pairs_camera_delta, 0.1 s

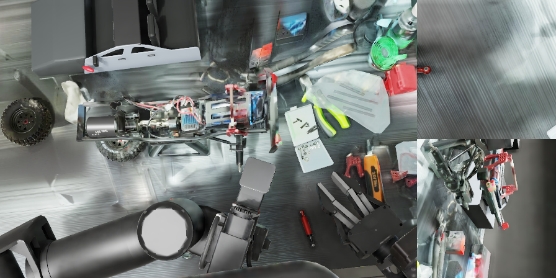R 206 80 720, -56 -71 42, 81 -59 9, 25. L 71 172 798, 19 12 97, 93 30 -22, 33. Camera 852, -7 -23 -97

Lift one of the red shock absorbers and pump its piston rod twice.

R: rotation rx=+0.0 ry=+0.1 rz=+0.1 grip=-1 | L: position x=+2 y=+1 z=+3 rotation rx=-0.6 ry=-1.4 rz=+0.4 grip=-1
